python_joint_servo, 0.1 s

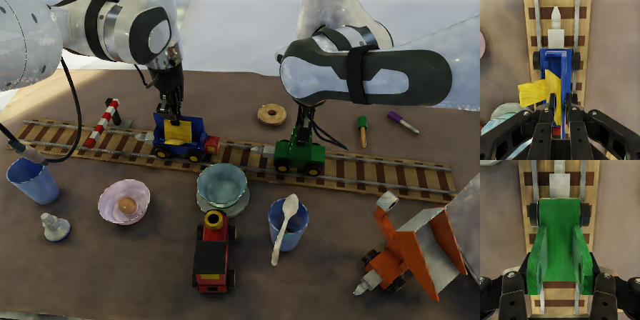R joints 13 22 18 -98 -6 119 -51, 571 -76 124, 0 1 -100, 100 -8 0, 53. L joints -29 18 10 -101 -4 116 -99, 601 233 124, -3 0 -100, 100 -8 -3, 16. Camera 9 2 705, 63 8 -77, 9 -100 -3
right.servo_j([0.228, 0.387, 0.314, -1.703, -0.109, 2.080, -0.895])
right.gripper.move(0.053)
left.servo_j([-0.508, 0.311, 0.179, -1.770, -0.071, 2.031, -1.722])
left.gripper.move(0.016)

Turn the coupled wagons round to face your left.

right.servo_j([0.248, 0.438, 0.312, -1.635, -0.123, 2.050, -0.877])
right.gripper.move(0.013)
left.gripper.move(0.000)
